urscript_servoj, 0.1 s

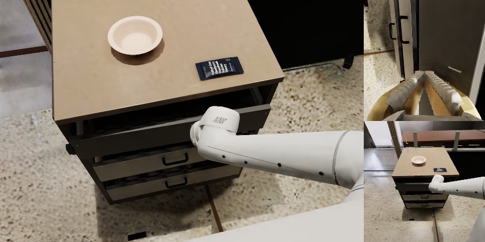R joints 5 20 29 108 -45 37 -23, 598 -100 -162, 49 0 -87, 87 0 49, 0. Camera 153 60 688, 51 -12 -85, -22 -98 0
servoj([0.0889, 0.3499, 0.5102, 1.8850, -0.7930, 0.6385, -0.4050])
rq_move(255)

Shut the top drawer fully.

servoj([0.0949, 0.3655, 0.4996, 1.8644, -0.7931, 0.6384, -0.4161])
